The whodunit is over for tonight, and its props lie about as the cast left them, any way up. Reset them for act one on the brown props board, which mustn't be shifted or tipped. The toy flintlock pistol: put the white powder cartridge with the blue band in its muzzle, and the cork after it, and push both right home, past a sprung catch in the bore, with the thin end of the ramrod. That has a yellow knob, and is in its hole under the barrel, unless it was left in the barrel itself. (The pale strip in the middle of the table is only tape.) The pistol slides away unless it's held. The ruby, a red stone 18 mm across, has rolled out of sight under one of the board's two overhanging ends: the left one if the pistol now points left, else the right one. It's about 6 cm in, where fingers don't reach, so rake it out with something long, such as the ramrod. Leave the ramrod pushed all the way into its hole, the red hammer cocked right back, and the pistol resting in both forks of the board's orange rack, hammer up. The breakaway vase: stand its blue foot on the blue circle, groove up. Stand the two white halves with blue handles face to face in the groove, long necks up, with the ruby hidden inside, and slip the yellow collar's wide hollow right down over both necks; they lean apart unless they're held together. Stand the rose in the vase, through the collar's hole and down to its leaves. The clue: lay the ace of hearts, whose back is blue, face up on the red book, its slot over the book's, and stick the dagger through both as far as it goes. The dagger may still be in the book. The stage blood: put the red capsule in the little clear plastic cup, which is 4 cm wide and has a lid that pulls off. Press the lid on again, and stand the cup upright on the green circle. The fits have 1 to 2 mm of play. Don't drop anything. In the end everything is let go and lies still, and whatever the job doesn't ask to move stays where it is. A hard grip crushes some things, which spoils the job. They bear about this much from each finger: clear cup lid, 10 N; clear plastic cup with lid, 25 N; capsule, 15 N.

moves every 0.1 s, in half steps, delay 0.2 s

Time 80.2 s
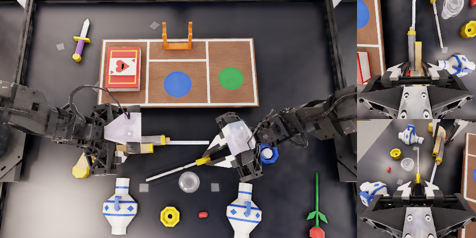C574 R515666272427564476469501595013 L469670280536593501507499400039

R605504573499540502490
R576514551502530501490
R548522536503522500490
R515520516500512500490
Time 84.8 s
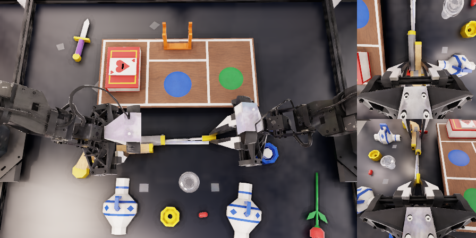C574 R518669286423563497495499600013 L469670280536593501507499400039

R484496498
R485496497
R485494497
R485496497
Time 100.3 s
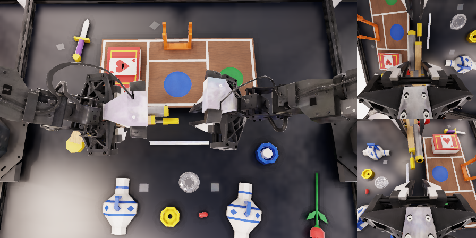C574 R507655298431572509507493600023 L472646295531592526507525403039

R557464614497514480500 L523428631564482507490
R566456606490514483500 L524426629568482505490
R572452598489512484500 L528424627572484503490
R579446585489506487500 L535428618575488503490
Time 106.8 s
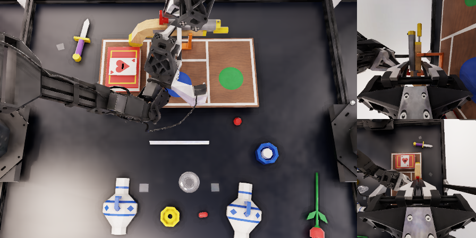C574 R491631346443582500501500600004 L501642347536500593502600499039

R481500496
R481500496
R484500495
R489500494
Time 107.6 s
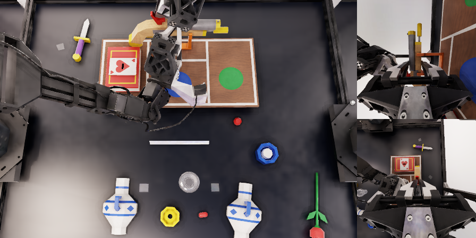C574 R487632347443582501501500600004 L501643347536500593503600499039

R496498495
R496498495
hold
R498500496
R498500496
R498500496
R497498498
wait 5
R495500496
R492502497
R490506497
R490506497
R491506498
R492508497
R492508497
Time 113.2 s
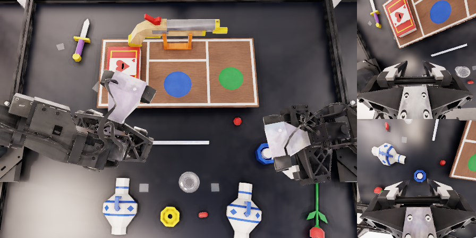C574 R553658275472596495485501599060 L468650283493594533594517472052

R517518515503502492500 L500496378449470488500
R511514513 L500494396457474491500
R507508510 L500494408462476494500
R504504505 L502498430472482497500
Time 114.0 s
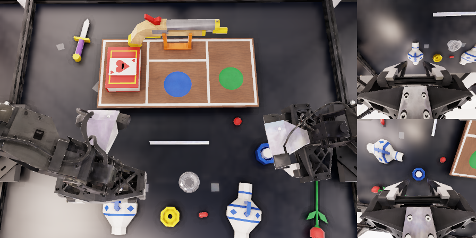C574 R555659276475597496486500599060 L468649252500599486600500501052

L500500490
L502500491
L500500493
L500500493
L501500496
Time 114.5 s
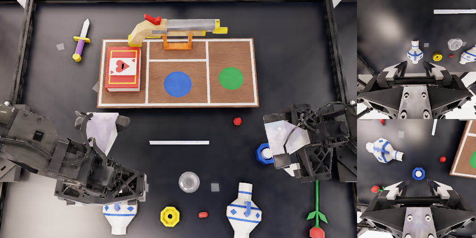C574 R555660276475597497486500599060 L468649251500599485600500502052

hold
hold
hold
R490522500 L498518499499500502479
R483540500 L498530496499500502479
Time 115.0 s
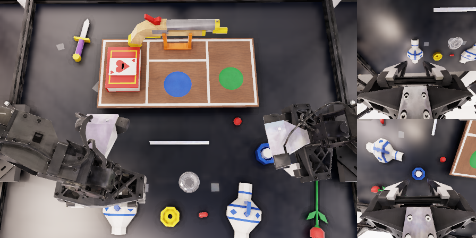C574 R555660276475597497486500599060 L468649250501599485600499501052

R486536499 L498532496500502503487
R490532500 L498530496
R494532498 L497530498
R494532498 L498528496
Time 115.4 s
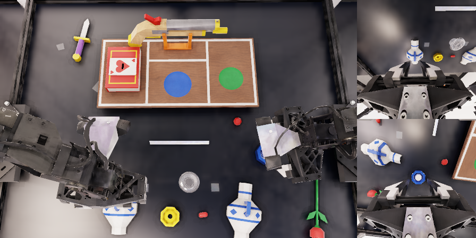C574 R553665276475597497486500599060 L468652249501599484600499502031

R494526498 L497524498
R498516499 L498518499
R501506498 L497518498
L496520499
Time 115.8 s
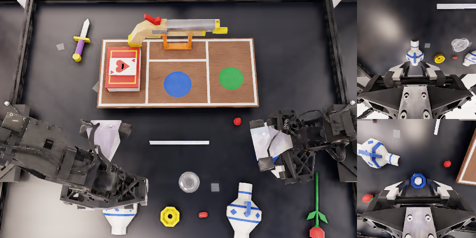C574 R551670276475597497486500599060 L468656249501599484600499502031

R504502498 L495524496
R504502498 L497526498
L497524498
L497518500
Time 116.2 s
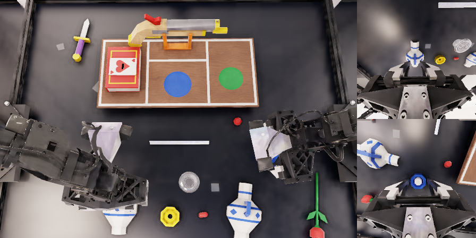C574 R551670276475597497486500599060 L468658249501599484600499502031

L496512499
L496508499
L497508500
L497508500
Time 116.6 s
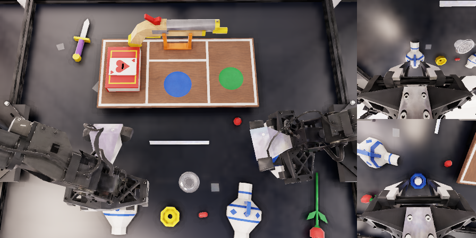C574 R552670276475597497486500599060 L468660248501599484600499502031

L497508500
L497506500
L497504500
hold
hold
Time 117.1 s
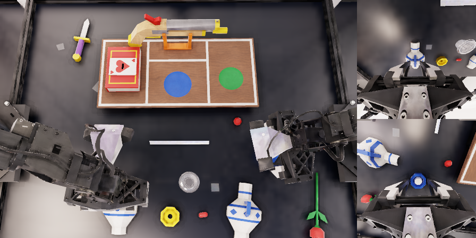C574 R552670276475597497486500599060 L468661248500599485600500501031

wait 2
R500500500499500502475 L502498501498500499469
R500500500499500502475 L501498498498500499469
R497498500499500502485 L502500501500498500483
R499498502500500500488 L502500501500500500493
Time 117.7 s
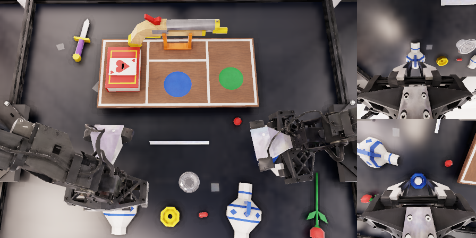C574 R552671276475597496486500599049 L468661248500599484600500501013

R499498502500500500488 L500500500500500500493
R496498502502500501488 L500498500500498500493
hold
hold
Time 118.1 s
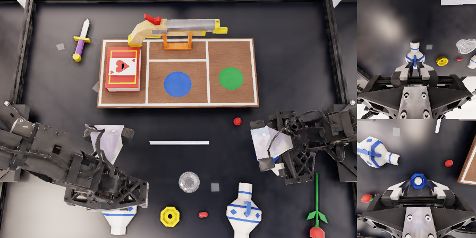C574 R552671276475597496486500599048 L468661248500599484600500501008

hold
hold
R498480499
R500464500
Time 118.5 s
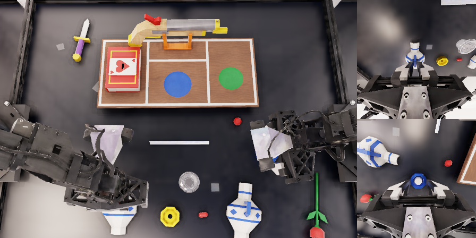C574 R552671276475597497486500599048 L468661248500599484600500501008

R482442504500506500490
R464430511500512500490
R431438529498526499490
R402446545498538499490
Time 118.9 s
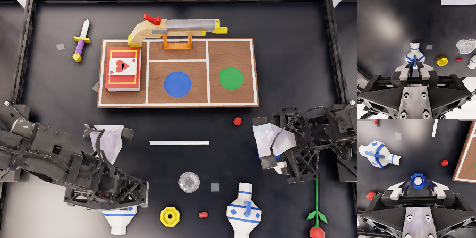C574 R551664277475597497488500599048 L468661248500599484600500501008

R386464560498546499490
R383474568498548499490
R387484576500548500490
R390488583500548500490
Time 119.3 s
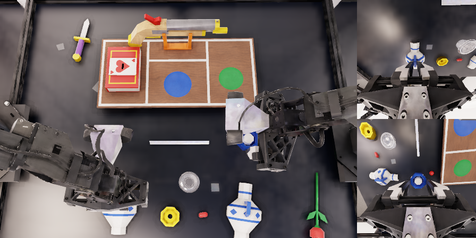C574 R535656284475597501511501599048 L468661248500599484600500501008

R394494591500548500490
R397496596502548501490
R404502603502550501490
R411504608503550502490
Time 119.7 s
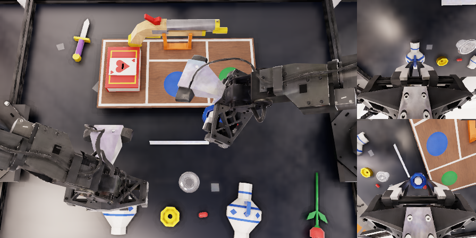C574 R517655297478597508540502592048 L468661248500599484600500501008

R426508597503542502490
R440510588503536502490
R461510560502524504490
R474510538502514504490
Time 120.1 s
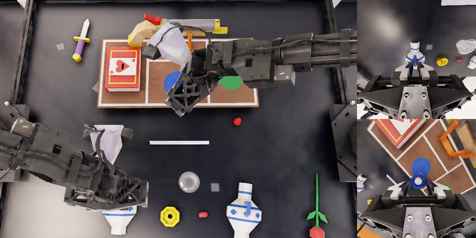C574 R503658314482597515564501576048 L468661248500599484600500501008

R484510518502506504490
R487508511
R491504508
R492500507
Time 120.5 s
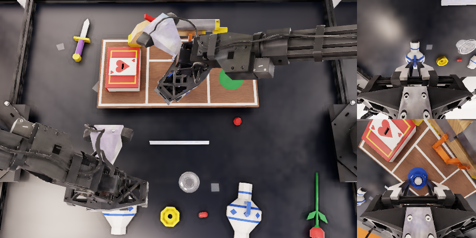C574 R500662320483597516571501571048 L468661248500599484600500501008

R494496505
R496492505
R496492505
R496492505
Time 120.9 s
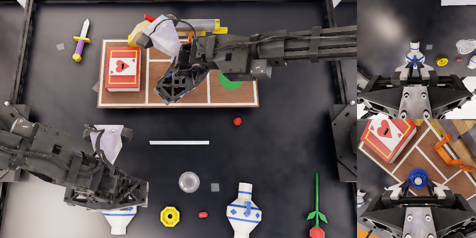C574 R500663320482597517571501570048 L468661248500599484600500501008

R498492506
R496492505
R498492503
R499494502
R499494502
R497494500
R499494502
R499494502
R499494502
R499494502
R497494500
R498496499
R497494500
R497496500
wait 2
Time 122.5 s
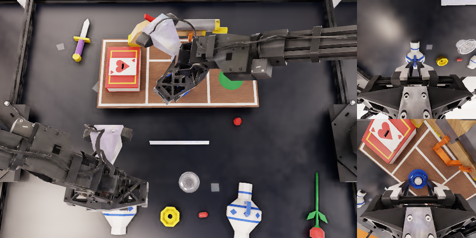C574 R499662320481597517571501570048 L468661248500599484600500501008

hold
R500500500500498497514
R500500500500498497513
R500500500500498500510
R503504500
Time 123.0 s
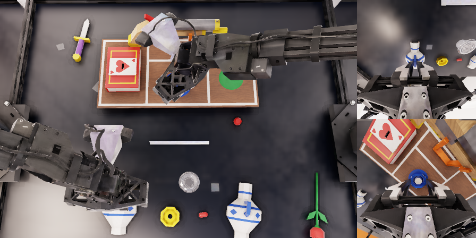C574 R499662321482597517571501570054 L468661248500599484600500501008

R503506500
R506504499
R504504498
R504506498
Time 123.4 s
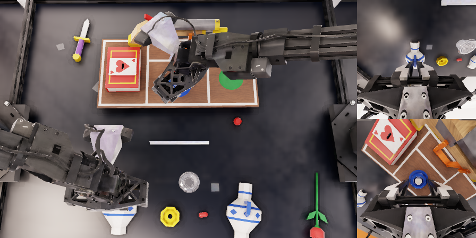C574 R499662321481597517571501571060 L468661248500599484600500501008

R505492496
R508482496
R509458492
R510444493500502500500
R527446473500512500500
R543454452498520499500
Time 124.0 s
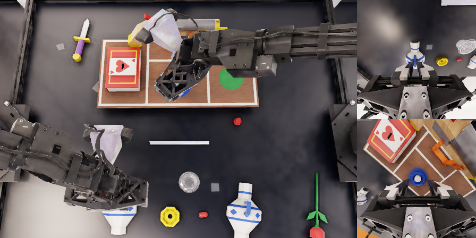C574 R500658320482597517571501571060 L468661248500599484600500501008

R561482428497528498500
R576510414498532496500
R589526416501534496500
R594532423502534497500
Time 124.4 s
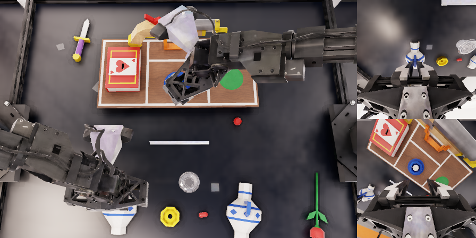C574 R509651313484597518581502559060 L468661248500599484600500501008

R592532436502530497500
R589532446502528497500
R578528458504524498500
R569526467504520498500
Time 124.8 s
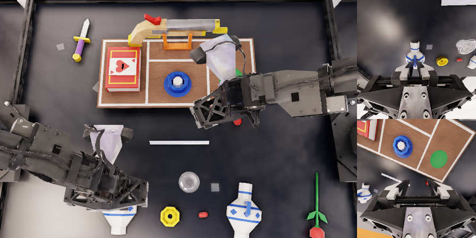C574 R525655301489597521592502539060 L468661248500599484600500501008

R553522475504514498500
R541520481502508497500
R526516489502504497500
R512512494
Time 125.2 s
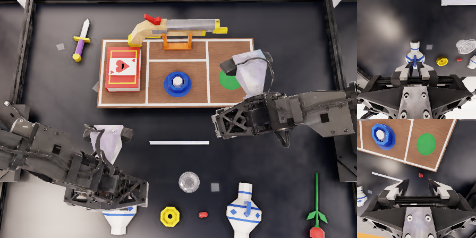C574 R536657296491597524596502527060 L468661248500599484600500501008

R507512498
R505512496
R505512496
R505512496
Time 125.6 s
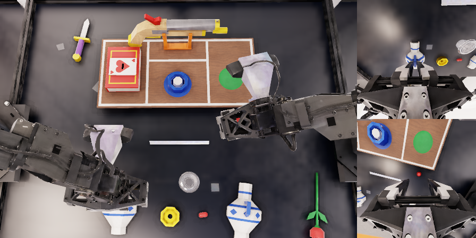C574 R537658295491597524597502525060 L468661248500599484600500501008

R505510496
R504510498
R503508500
R503504500
hold
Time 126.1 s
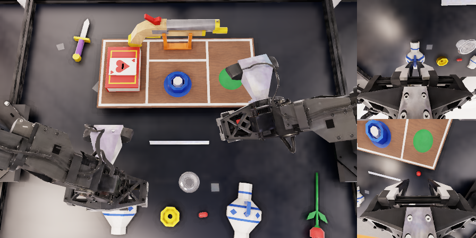C574 R538659295492597525597501526060 L468661248500599484600500501008

hold
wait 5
R496518505498506499481
R497532508498510499481
R497538510498512499488
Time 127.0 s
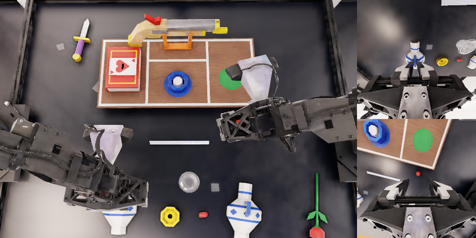C574 R538659295493597525597500525056 L468661248500599484600500501008

R494526511500510500500
R498522513500506500500
R499520512
R499518512
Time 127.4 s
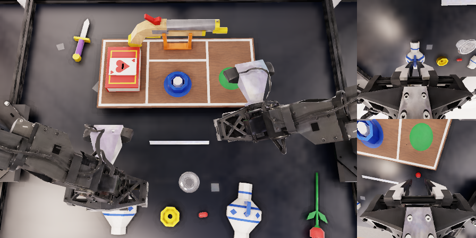C574 R538665295495597525598500521041 L468661248500599484600500501008

R500518510
R500518510
R500516510
R500514510500504500500
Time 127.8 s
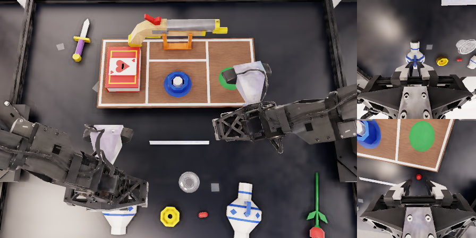C574 R537668296495597525598500520041 L468661248500599484600500501008

R501510508
R501504508
R502502507
R502502507
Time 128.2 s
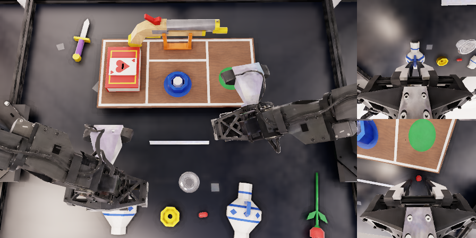C574 R537670296495597525598500520041 L468661248500599484600500501008

R502500507
R501500506
R501500506
hold
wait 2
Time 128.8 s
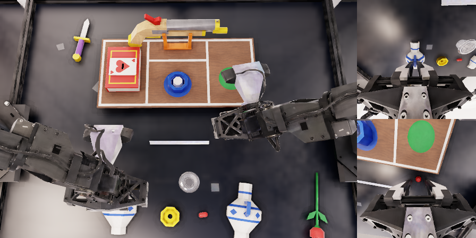C574 R537670297496597525598500519041 L468661248500599484600500501008

hold
R500500500500500500467
R500500500500500500467
R500500500500500500480
R500500500500500500491
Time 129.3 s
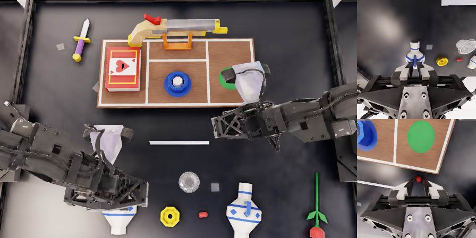C574 R537670297496597525598500519023 L468661248500599484600500501008

R500500500500500500491
R500500500500500500491
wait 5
R500482500
R500466500
R484442505499498502490
R466426509500494503490
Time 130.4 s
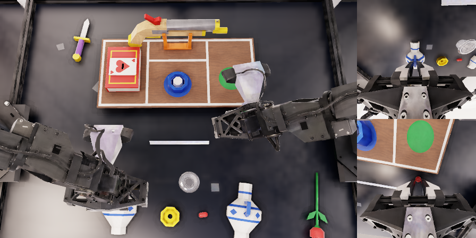C574 R538669297497597525598499518017 L468661248500599484600500501008

R428426527499488504490
R402436539499484504490
R385448555499480504490
R384458559500478503490
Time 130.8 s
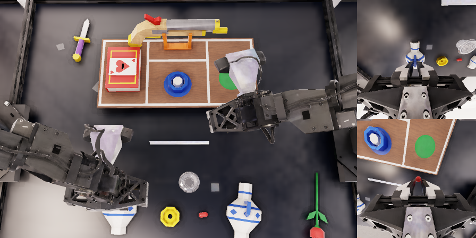C574 R532660300496597524597498524017 L468661248500599484600500501008

R387464566500478503490
R388466571501476506490
R402474569501478506490
R415478564501482506490
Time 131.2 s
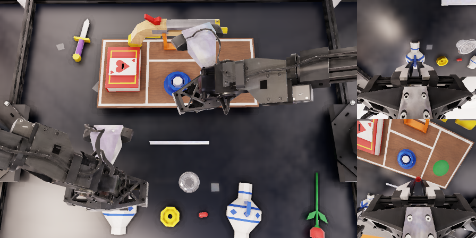C574 R513654310493597523593498537017 L468661248500599484600500501008

R445492541501488506490
R466504519501494506490
R478506506501496506490
R483502500501496506490
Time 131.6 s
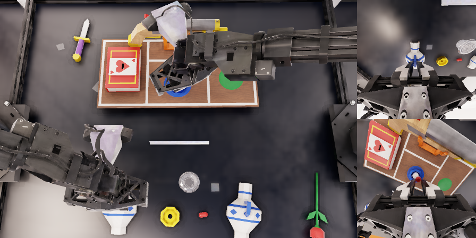C574 R503655320491597522589498545017 L468661248500599484600500501008

R484492501501496506490
R487488501
R488486499
R488484499
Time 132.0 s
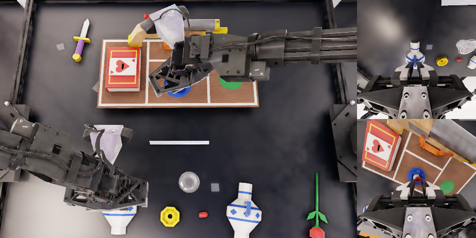C574 R501657320490597522589498546017 L468661248500599484600500501008

R487484501
R489486502
R491488498
R496492499
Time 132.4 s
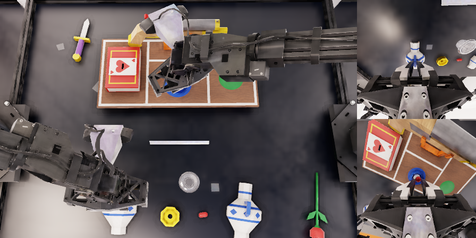C574 R501657320490597522589499547017 L468661248500599484600500501008

R497494500
R497494500
R498494499
R498494499
R498494499
R498494499
R498496499
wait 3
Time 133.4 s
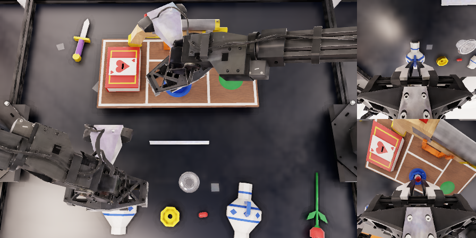C574 R500656321489597522588500547017 L468661248500599484600500501008

R500502497
R498506496
R498510496
R499514494
R502512497
R504512495
R504512498
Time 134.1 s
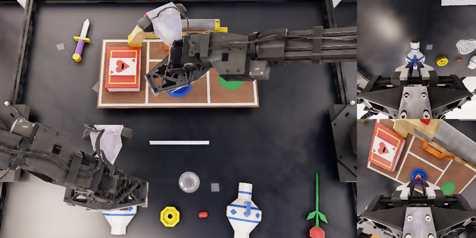C574 R499656321487597522588501547017 L468661248500599484600500501008

R504512495
R505512496
R504512498
R504512498
R504512501
R504510498
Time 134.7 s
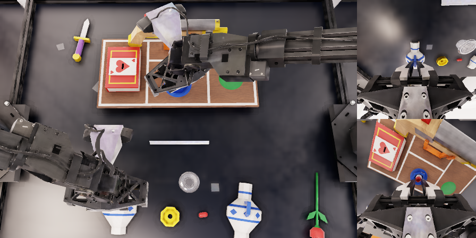C574 R499656320487597522588501547017 L468661248500599484600500501008

R504508498
R503506500
hold
hold
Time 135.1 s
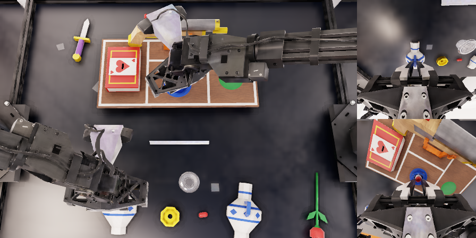C574 R500657320488597522588500547017 L468661248500599484600500501008

hold
hold
R500500500500502500516
R500500500500502500516
R500500500500500500512
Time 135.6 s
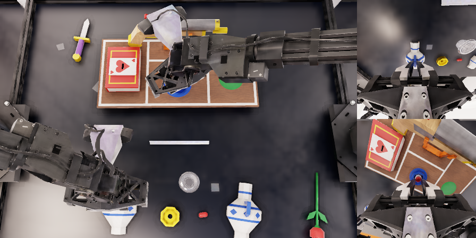C574 R500657320488597522588500547019 L468661248500599484600500501008

hold
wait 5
R501484498
R504472495
R510452480504502498500
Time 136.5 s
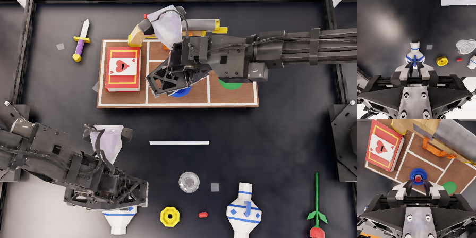C574 R500657320489597522589500546032 L468661248500599484600500501008

R515434466508504499500
R528460439522508497500 L500482500
R544494420536512494500 L500462500
R552518412547508497500 L517444517503504490493
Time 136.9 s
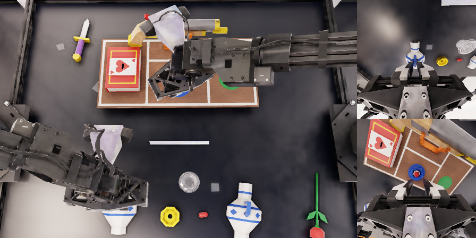C574 R503652316493596526590495544032 L467661248500599484600500501008

R552518416549502504500 L535434533505508479493
R546506427551496515500 L561446569512516459493
R543500432551492522500 L578462597519524447493
R533494438543488529500 L579474613527528440493
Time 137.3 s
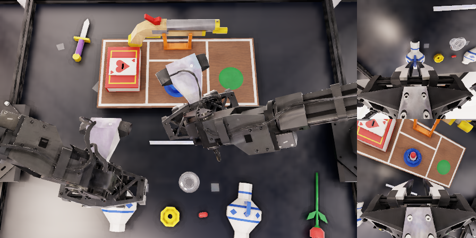C574 R512656301496587550592484535032 L470653251506599487600494497008

R525490439536482532500 L570478614531530441493
R518488449527482530500 L561472607534532443493
R515486456523482529500 L554466605536534447493
R511488471516486522500 L543458596540534450493
